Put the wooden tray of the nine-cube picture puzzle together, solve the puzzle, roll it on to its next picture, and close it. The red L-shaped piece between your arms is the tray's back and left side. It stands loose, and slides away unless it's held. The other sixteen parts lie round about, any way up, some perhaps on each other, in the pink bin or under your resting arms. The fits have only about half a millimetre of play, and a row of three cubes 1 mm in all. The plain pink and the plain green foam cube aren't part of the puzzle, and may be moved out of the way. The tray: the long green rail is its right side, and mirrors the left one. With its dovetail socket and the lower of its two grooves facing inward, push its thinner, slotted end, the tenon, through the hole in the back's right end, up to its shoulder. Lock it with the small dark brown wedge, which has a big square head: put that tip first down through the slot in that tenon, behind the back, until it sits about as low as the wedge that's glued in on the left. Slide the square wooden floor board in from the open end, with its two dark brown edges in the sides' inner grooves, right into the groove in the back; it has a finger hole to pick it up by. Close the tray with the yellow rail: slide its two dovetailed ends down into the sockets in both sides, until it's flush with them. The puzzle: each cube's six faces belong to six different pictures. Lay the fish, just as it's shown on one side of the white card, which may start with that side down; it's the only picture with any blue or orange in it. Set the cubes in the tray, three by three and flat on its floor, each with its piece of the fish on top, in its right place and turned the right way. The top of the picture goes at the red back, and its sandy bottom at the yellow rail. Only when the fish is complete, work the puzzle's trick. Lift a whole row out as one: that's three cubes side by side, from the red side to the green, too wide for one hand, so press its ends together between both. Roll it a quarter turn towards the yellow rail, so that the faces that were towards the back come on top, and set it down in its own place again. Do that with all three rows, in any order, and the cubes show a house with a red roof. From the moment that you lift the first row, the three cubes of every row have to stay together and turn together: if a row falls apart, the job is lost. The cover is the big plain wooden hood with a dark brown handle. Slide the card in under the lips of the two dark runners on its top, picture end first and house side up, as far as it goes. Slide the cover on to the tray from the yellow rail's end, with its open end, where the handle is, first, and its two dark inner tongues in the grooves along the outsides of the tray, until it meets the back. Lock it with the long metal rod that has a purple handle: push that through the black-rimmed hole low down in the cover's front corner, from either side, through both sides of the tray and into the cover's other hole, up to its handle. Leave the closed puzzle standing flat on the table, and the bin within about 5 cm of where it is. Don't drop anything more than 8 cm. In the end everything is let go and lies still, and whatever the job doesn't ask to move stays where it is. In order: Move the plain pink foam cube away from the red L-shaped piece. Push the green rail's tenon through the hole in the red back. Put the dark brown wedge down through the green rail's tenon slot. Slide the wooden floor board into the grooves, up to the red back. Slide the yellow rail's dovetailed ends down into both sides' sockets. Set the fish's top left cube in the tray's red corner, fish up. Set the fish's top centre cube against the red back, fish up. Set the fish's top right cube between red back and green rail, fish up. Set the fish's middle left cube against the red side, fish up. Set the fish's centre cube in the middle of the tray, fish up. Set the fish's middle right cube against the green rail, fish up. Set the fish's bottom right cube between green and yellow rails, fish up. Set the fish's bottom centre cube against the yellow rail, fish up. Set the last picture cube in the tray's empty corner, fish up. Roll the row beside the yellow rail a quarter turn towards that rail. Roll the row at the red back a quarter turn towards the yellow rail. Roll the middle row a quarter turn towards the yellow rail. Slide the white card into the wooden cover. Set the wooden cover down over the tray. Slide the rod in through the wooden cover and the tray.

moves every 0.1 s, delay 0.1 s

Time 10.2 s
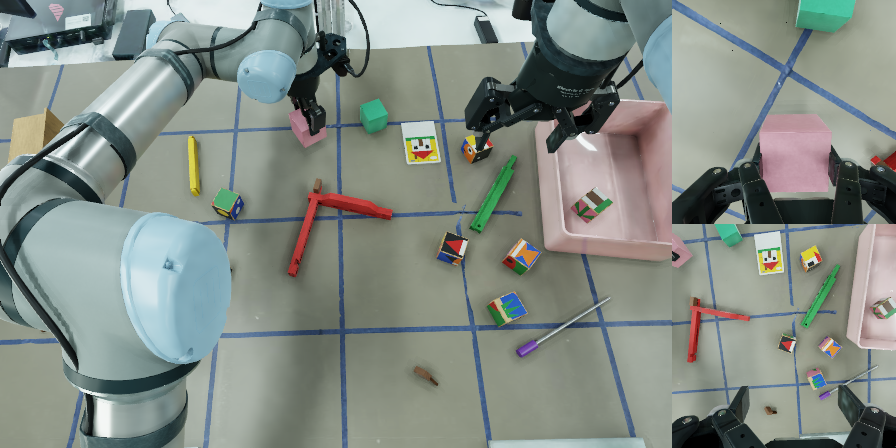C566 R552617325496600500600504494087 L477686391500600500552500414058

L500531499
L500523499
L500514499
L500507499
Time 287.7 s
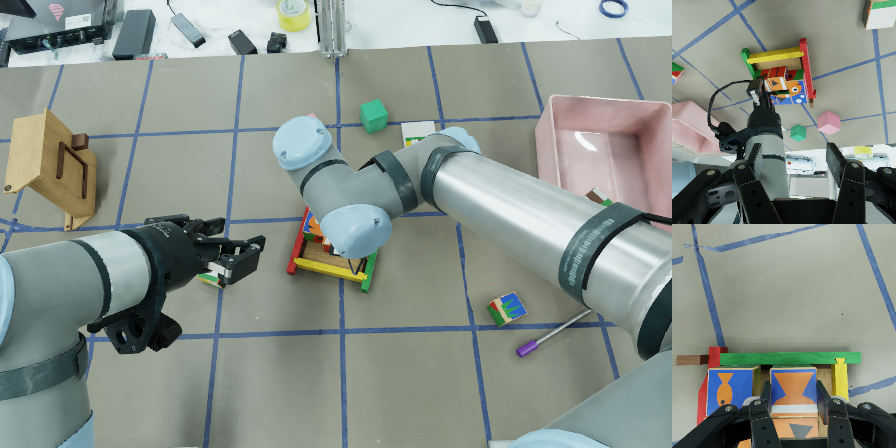C566 R504690323525597494475500403045 L463631304541576551413515547065

R499503499
R499502499
R500502499
R500502499
R500502499
R500502499
R500502499
R500502499
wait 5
R499500500500500500514
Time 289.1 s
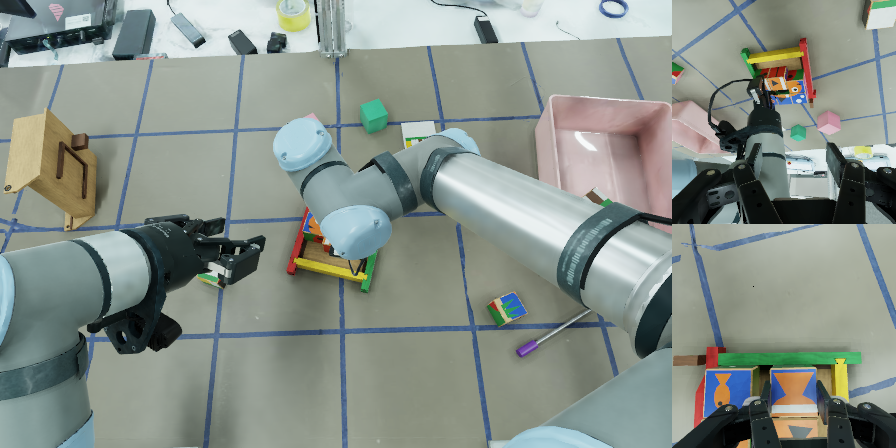C566 R504690323525597493475500403045 L463631304541576551413515547065

R499500500500500500505
R499500500500500500505
R500500500500500500505
hold
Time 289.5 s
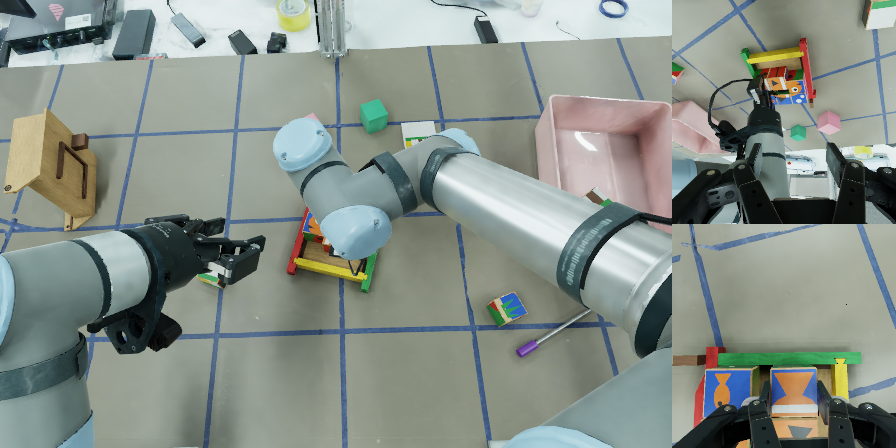C566 R504691323525597493475500403053 L463631304541576551413515547065

hold
hold
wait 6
R500487500
R500474500
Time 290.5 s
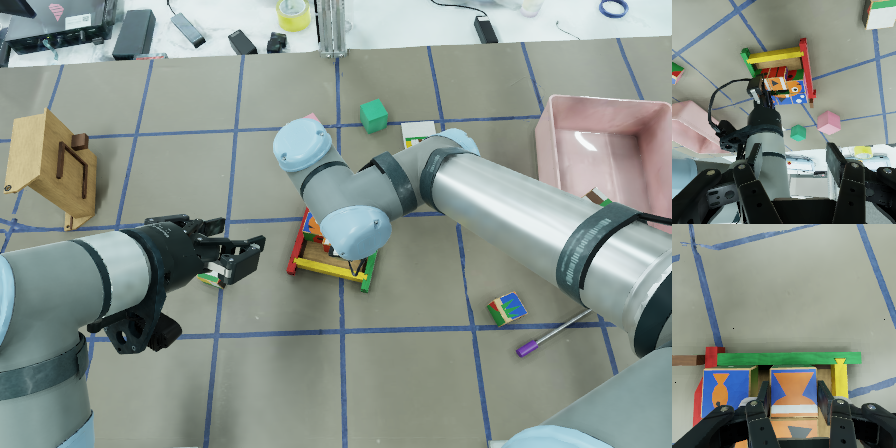C566 R504690323525597493475500403050 L463631304541576551413515547065

R500463500
R499455500
R499462500500500500514
R499470500500500500514
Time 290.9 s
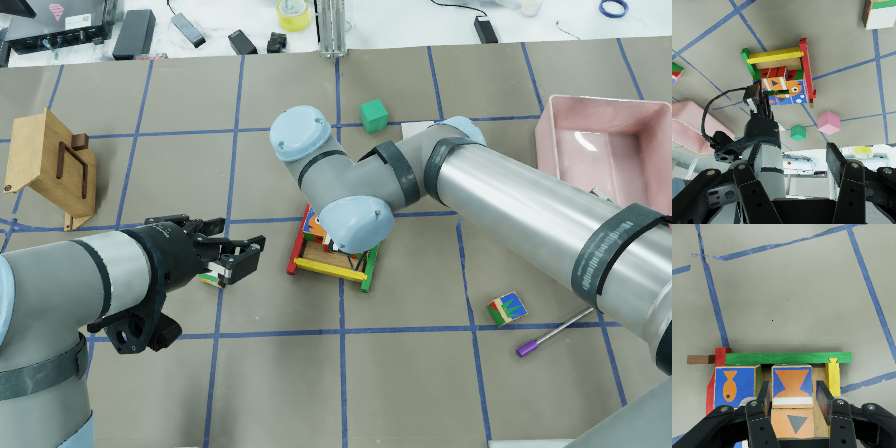C566 R504682323525597493475500403050 L463631304541576551413515547065

R499481500500500500514
R499489500500500500514
R499495500
R499497500
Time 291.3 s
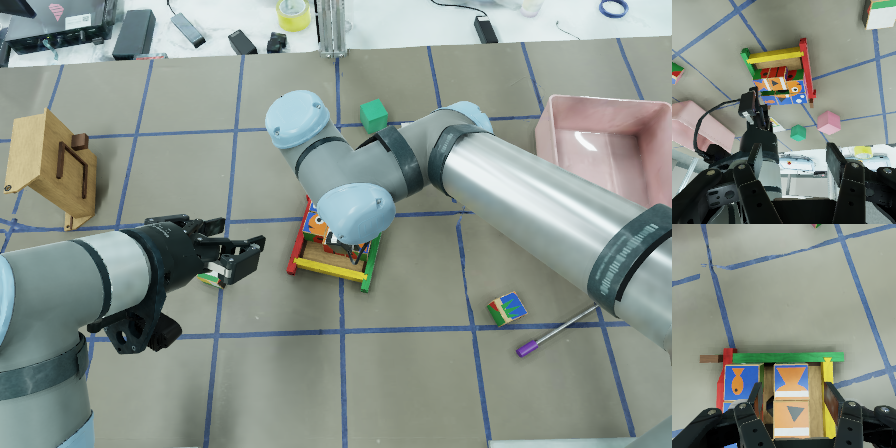C566 R504677323525597493475500403064 L463631304541576551413515547065

hold
hold
hold
hold
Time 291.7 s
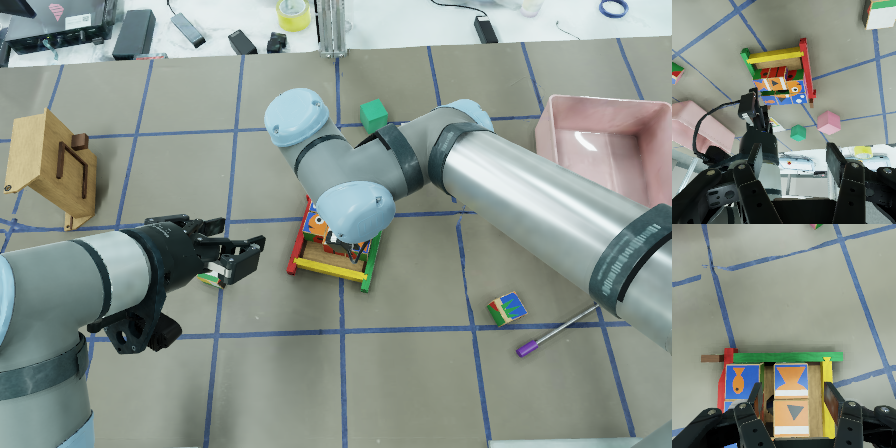C566 R504676323525597493474500403064 L463631304541576551413515547065

hold
R507500500501503500500
R528497499501508502500
R558493496503517504500
R591491489504527506500
R618490477506537508500
R598493478505531507500
